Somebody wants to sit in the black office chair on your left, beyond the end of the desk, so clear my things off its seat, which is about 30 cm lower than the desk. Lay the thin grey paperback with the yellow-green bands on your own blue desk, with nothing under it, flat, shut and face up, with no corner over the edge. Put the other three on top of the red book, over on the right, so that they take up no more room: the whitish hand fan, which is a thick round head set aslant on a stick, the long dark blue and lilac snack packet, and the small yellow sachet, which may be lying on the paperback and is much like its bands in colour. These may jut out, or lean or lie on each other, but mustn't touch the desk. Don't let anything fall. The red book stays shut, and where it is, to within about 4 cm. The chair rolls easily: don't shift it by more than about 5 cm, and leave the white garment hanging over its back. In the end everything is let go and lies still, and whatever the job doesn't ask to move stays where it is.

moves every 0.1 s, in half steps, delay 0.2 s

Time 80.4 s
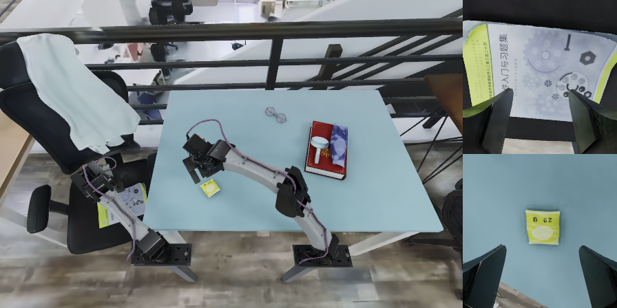C557 R471714364471587539583502556085 L342794382482589542592500540066

R501498504 L492496511507504503500
R499498504 L495498507
L498500502
hold
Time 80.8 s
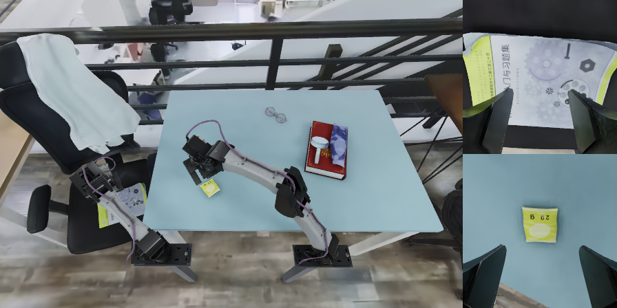C557 R472714364473588540583500556085 L340793384482586547593499538066

hold
L504502497
hold
hold
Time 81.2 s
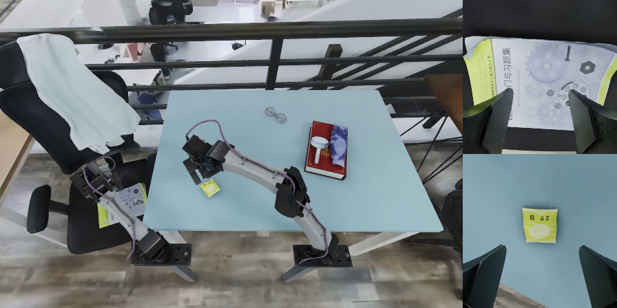C557 R472714364473588540583500556085 L340793384482586547593499537066

L502502498
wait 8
R500504500 L499508506
R500510500 L496516515
R500522498 L490528530
R499534496 L489536538496498499500
R499548496 L490538544495498497500
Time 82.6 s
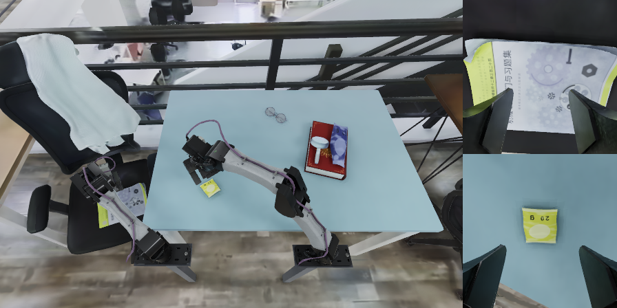C557 R472715364473588540583500556085 L339795386481586548593499537066

R495548497 L496540545493496495500
R492548499505502507500 L501538538493496493500
R490548499506502511500 L503538532493494493500
R486544500508502511500 L503542524491494493500
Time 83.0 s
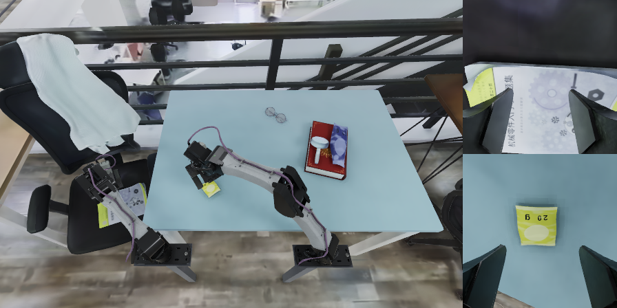C557 R473724363477590537583498556085 L335801394481585549593500536066

R482534501508502513500 L505542518491494493500
R478510503508502515500 L509532509491494495500
R480506503508502513500 L512532502493496493500
R484506502506502511500 L510530501493496495500
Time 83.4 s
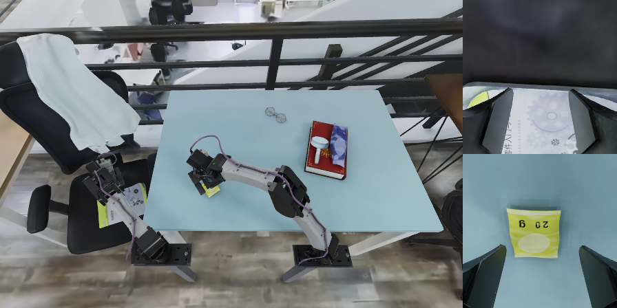C557 R474735362477590537583498556085 L333808400481586548593500537066

R488508500505502509500 L505530505495496497500
R492508499503502508500 L508526503495496497500
R493508497503502508500 L510522501495496497500
R493508497503502508500 L510518501495496497500
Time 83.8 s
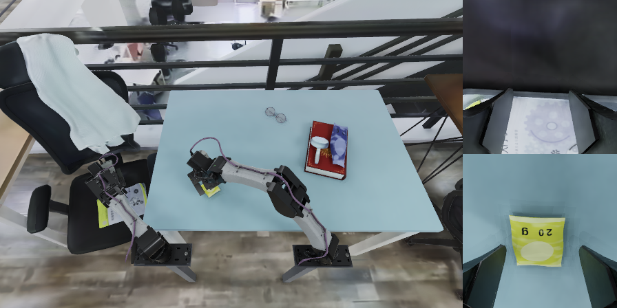C557 R473737363475589539583499556085 L333813400482586547593500537066

R495512497503502506500 L508516503495496497500
R493508497503502506500 L508518501496496499500
R492508497503502506500 L510518501495496497500
R495508497 L510514499495496497500
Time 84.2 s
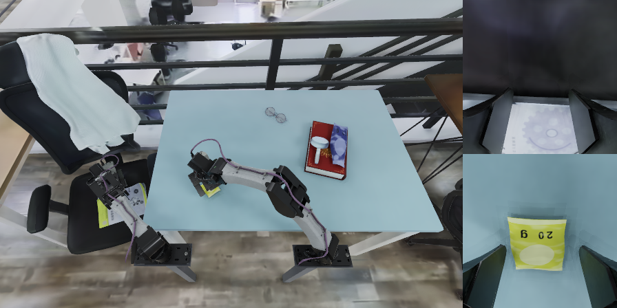C557 R473738363474588539583499556085 L333815401482586547593500537066

R497510494 L508508501
R499508494 L508502499
R497508494 L510502499
R497506494 L510502499496496499500
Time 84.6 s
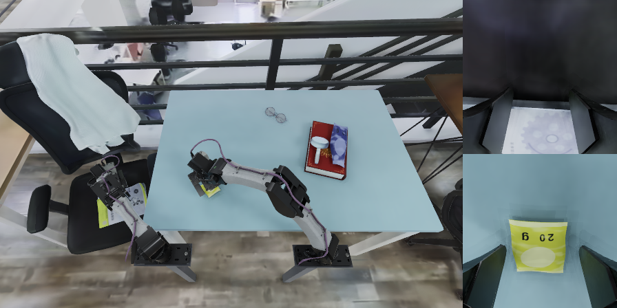C557 R472739363474588539583499556085 L333817400482587547593499537066

R497506494 L510502499496496499500
R497504496 L510502499
R496498499 L506502497
R496494503 L503502495
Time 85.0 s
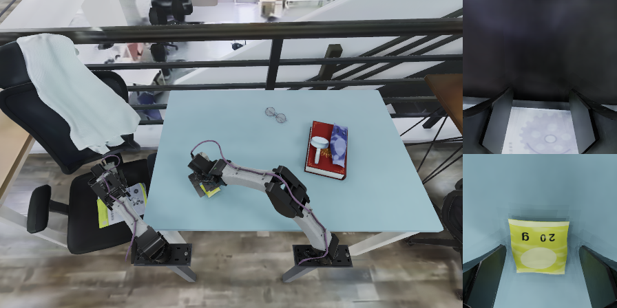C557 R472740363474588539583499556085 L334817401482587546593500538066

R498494502 L501500494
R500492502 L501500496
R502494500 L501500496
R502494500 L501500496
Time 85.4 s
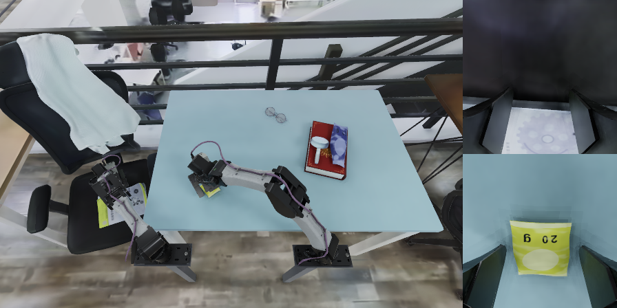C557 R472740363473588540583500556085 L334817401481587545592500538066

R502494500
R500492500
R500492500
R500492500
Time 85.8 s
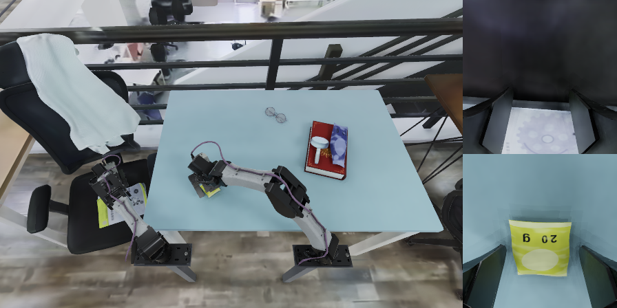C557 R472741363474588540583500556085 L334817401481587545592500538066

R500492500
R498492500
R498490502
R498492500
R498492500
R498492500
R498494500
R500496500
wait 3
